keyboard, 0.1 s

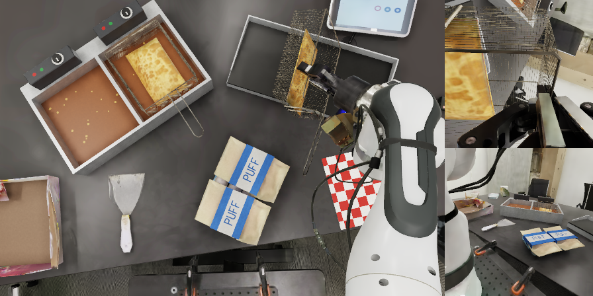R 158 749 288, -64 44 63, -48 -87 13, 5. Camera 1072, -5 99 13, 100 5 0

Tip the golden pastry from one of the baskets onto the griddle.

> d4 w1 x4
